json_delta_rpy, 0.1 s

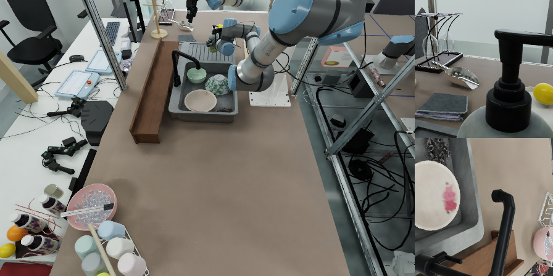R 514 -78 445, 18 74 -64, 15 63 76, 40. L 380 -293 200, 28 -90 -34, -95 -30 1, 66. Camera 378 1117 1003, 2 -58 -81, -100 -4 1

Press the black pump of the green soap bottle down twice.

{"left": {"position": {"x": 0.1, "y": -0.1, "z": -2.3}, "grip": 0.30}}
